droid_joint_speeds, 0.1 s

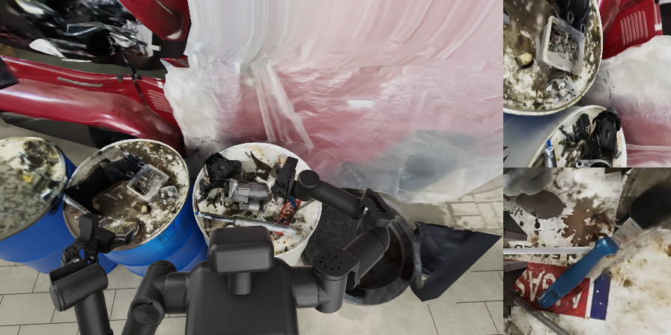R joints -62 -51 72 -109 -158 10 -89, 411 -169 60, 0 0 -100, -42 -91 0, 21. L joints 32 26 74 -154 25 71 -67, 261 424 231, 76 -31 -57, -39 -92 -3, 107. Camera -120 -28 1176, 53 -2 -85, -4 -100 -1

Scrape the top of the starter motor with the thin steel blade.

[0.07, 0.05, 0.09, 0.13, 0.12, 0.04, 0.15, 0.80, 0.00, 0.00, 0.00, 0.00, 0.00, 0.00, 0.00, 0.00]
